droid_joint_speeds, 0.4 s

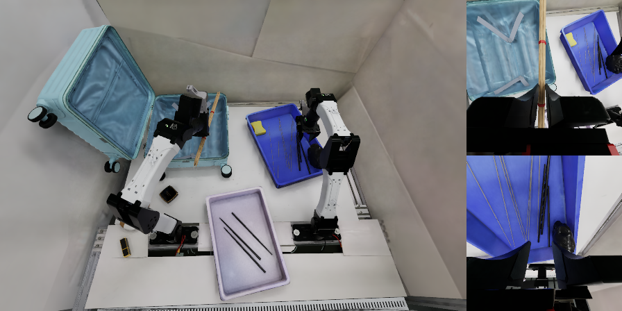R joints -1 127 122 -77 0 -1, 426 -311 117, 12 0 -99, 2 -100 0, 49. L joints -25 82 94 -51 -6 -13, 348 157 306, 74 -22 -63, -20 -97 10, 14. Camera -167 58 946, 52 -1 -86, -2 -100 0

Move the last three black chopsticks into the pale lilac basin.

[-0.03, 0.22, -0.09, 0.19, 0.00, -0.04, 0.55, 0.00, 0.00, 0.00, 0.00, 0.00, 0.00, 1.00]
